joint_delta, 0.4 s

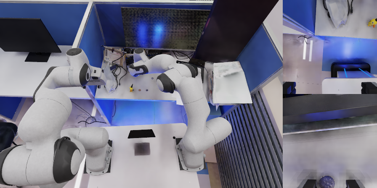R joints 24 58 3 -79 -4 138 74, 645 19 16, 1 0 -100, 1 -100 0, 33. L joints 1 -40 -1 -157 0 115 46, 319 314 327, -5 0 -100, 0 -100 0, 78. Camera -186 16 1115, 49 -1 -87, -3 -100 -1

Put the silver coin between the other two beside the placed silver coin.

R511514490521512489502501
